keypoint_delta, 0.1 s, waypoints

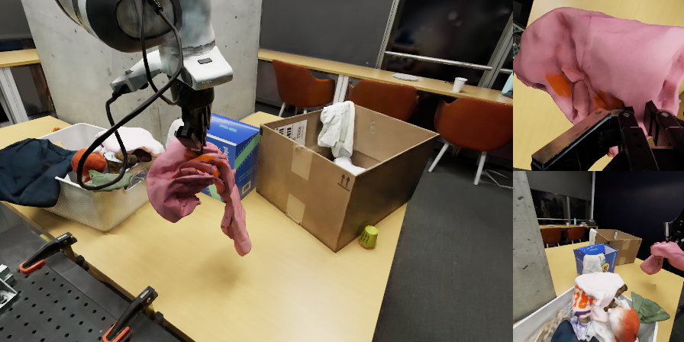R -97 278 524, 3 98 18, 15 -18 97, 15. Camera 612, 4 52 85, 100 -7 0

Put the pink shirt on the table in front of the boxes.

R523506493503497514499503485
